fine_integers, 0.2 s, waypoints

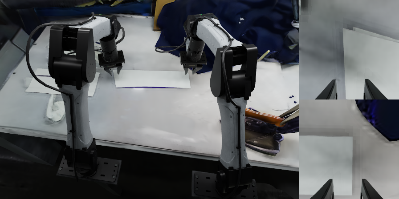R 447 -95 56, -1 0 -100, 14 -99 0, 29. L 404 232 48, -3 0 -100, 36 -93 -1, 28. Camera -119 4 704, 52 7 -85, 14 -99 0
44708,-9510,5562,31321,2257,-111,2900,40443,23224,4757,-30829,-5798,390,2835

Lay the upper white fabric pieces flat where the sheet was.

44379,-9560,5340,31306,2223,-429,2964,40451,23335,5215,-30846,-5770,219,2898
